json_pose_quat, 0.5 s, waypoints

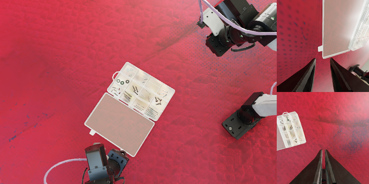R 271 -288 245, 37 -1 -93, 8 -100 4, 7. L 173 169 55, 14 -43 -89, 32 -83 45, 35. Camera 125 126 923, 23 -18 -96, -62 -79 0
{"right": {"position": [0.271, -0.288, 0.245], "rotation": [0.015, 0.981, 0.041, 0.190], "gripper": 0.007}, "left": {"position": [0.173, 0.169, 0.055], "rotation": [0.232, 0.957, 0.173, 0.030], "gripper": 0.035}}

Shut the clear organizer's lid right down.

{"right": {"gripper": 0.006}, "left": {"position": [0.180, 0.162, 0.056], "rotation": [0.250, 0.954, 0.164, 0.036], "gripper": 0.036}}
